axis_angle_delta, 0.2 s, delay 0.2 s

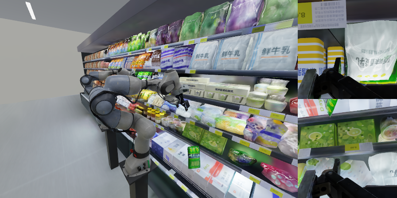R 351 -428 671, 47 -2 -88, 3 100 -1, 88. L 449 370 809, 88 2 -47, -2 100 1, 88. Camera -353 -946 993, 56 78 -27, 81 -58 0

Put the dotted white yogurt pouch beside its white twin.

right gripper: 8.8
left position: 2.2 0.6 -0.9; rotation: -0.23 0.19 0.95 1.8; gripper: 8.8
